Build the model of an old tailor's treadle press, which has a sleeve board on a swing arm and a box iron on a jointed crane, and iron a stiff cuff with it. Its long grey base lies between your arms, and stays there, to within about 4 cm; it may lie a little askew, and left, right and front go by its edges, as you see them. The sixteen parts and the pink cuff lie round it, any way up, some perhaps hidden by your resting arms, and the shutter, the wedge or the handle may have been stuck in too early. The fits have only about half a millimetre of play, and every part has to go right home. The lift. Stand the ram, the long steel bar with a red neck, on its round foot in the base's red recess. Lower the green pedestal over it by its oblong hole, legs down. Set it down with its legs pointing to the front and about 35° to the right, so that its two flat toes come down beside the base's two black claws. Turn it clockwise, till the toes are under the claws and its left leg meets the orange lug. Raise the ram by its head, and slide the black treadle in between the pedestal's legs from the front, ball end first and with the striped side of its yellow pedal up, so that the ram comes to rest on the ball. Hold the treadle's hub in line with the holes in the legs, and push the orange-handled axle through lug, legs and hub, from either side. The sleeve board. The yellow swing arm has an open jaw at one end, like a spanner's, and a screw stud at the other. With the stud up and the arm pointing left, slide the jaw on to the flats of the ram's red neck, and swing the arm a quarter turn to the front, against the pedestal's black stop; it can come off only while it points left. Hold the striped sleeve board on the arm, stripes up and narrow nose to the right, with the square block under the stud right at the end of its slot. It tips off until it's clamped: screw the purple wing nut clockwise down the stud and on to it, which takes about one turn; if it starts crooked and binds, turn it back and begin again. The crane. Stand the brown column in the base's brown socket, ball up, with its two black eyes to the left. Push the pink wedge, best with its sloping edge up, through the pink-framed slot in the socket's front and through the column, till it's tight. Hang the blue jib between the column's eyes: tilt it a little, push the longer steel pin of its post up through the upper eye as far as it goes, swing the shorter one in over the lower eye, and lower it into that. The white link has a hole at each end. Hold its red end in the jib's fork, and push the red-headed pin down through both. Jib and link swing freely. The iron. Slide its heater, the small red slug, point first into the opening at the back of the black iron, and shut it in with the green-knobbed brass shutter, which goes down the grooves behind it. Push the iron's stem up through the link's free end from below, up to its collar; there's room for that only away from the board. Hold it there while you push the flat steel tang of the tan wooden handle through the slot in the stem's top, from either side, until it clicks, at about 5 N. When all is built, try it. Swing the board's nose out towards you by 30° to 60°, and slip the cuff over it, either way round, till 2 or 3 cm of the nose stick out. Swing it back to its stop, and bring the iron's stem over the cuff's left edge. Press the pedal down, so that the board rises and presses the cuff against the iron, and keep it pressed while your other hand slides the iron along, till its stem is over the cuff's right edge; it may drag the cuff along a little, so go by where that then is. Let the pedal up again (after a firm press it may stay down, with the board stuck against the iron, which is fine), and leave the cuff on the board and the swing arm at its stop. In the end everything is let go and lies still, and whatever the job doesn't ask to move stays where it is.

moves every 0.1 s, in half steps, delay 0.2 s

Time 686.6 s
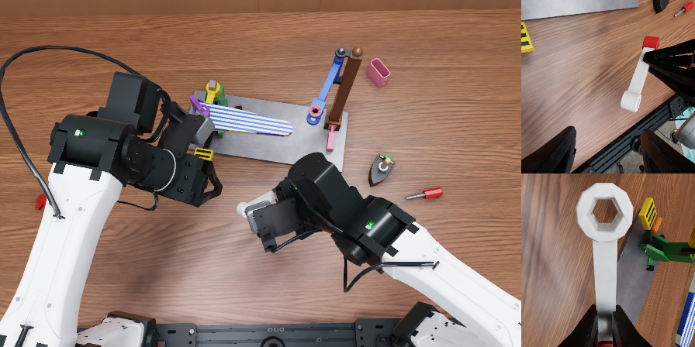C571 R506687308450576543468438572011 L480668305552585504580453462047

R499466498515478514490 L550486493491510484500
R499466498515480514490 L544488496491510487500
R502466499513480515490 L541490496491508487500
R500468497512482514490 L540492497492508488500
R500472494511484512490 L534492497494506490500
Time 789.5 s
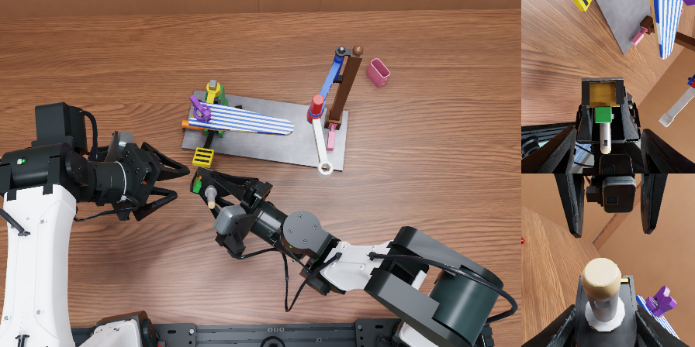C571 R475681310416496554544435562040 L468671307572566521546432558046

R502488499 L512526489490494501500
R502488499 L511526488491496502500
R502488499 L506524489493496504500
R500490500 L506524489494496502500
R500494500 L506526489495496504500
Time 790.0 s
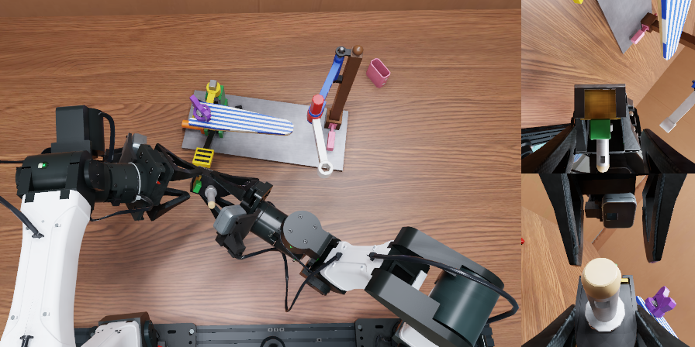C571 R475680310416495554544435562040 L472673308573566520544433559046

L505526488493498504500
L501522489493498504500
L496520490494496505500
L496520490494498505500
L495520488494498505500
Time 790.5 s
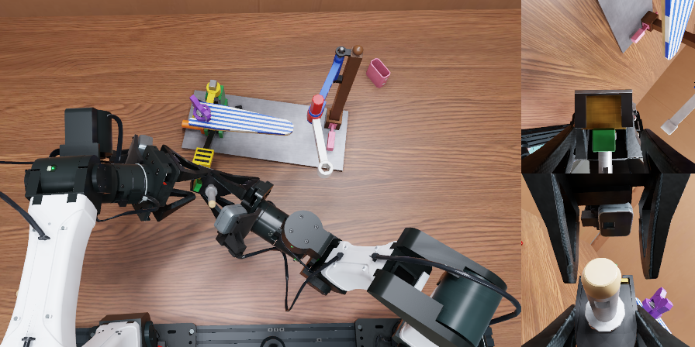C571 R476680310416494555545435562040 L473674308573565520544432559046

L495520488495498504500
L494520490495498504500
L495520488495498504500
L494518490495498504500
L494518490495498504500
